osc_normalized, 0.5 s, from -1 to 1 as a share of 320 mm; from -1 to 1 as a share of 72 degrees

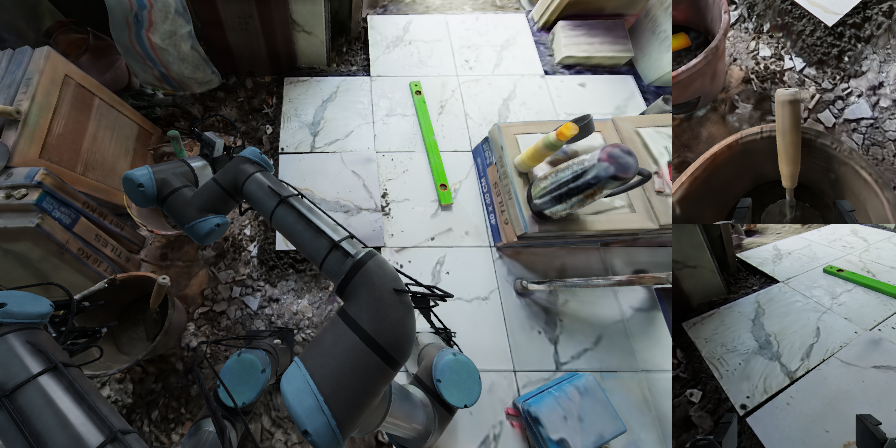R 579 273 263, 62 -42 -66, -60 -80 -6, 84. L 144 604 250, 25 -25 -94, -70 -72 0, 60. Camera 190 24 884, 28 1 -96, 0 -100 -1

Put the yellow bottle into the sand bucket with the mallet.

[0.057, -0.489, 0.046, -0.003, 0.033, -0.200, -0.92, 0.000, 0.000, 0.000, 0.000, 0.000, 0.000, -0.38]
